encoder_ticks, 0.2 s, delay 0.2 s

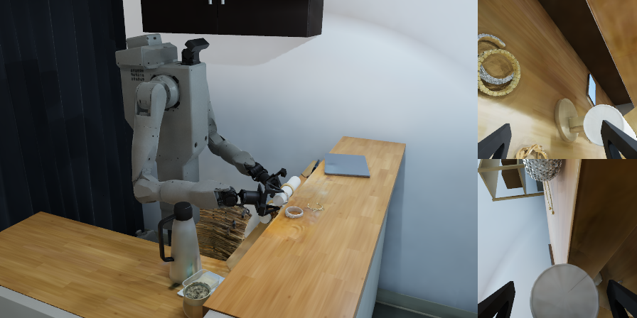R joints 1 -18 -11 98 -122 -35 -24, 637 -314 212, 87 48 -14, -18 3 -98, 78. L joints 5 24 -39 -100 84 0 -18, 571 -16 100, 82 -48 -30, -2 -55 83, 76. Torso joints -65. Base. Head 0 40. Camera 1034 -1834 960, -33 88 -34, 94 35 0
2062,1846,1920,3159,661,1653,1778,78,2103,2320,1604,914,3002,2044,1847,76,-65,0,0,2048,2048,2502

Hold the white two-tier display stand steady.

2062,1852,1916,3159,661,1651,1777,79,2138,2381,1535,890,2827,2064,1718,78,-65,0,0,2048,2048,2502
